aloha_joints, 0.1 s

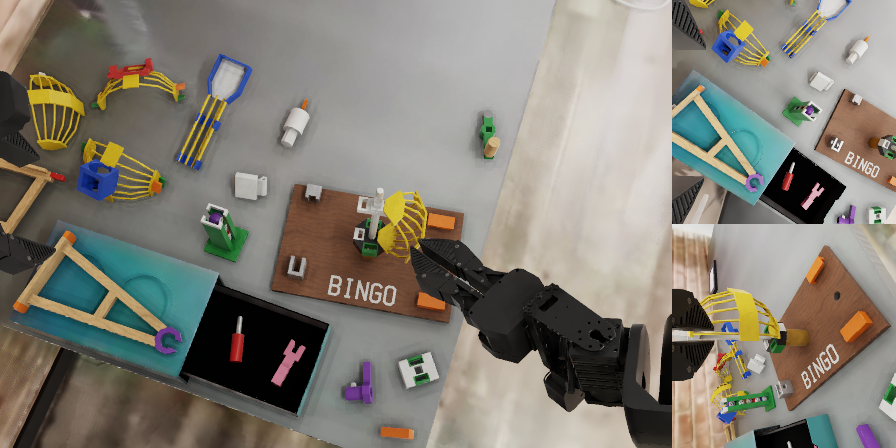R joints -114 -74 123 -146 79 -19 36, 400 -67 202, 63 54 -55, -65 76 -1, 9. L joints -113 77 -94 -107 17 49 -92, 435 363 272, 7 -25 -97, -96 -27 0, 108. Camera 154 42 1013, 33 0 -94, -1 -100 0
[-1.973, 1.346, -1.647, -1.867, 0.302, 0.850, -1.601, 1.00, -1.983, -1.291, 2.143, -2.541, 1.379, -0.338, 0.627, 0.09]

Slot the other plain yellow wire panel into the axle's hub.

[-1.973, 1.346, -1.647, -1.867, 0.302, 0.850, -1.601, 1.00, -1.984, -1.297, 2.143, -2.538, 1.357, -0.336, 0.618, 0.08]
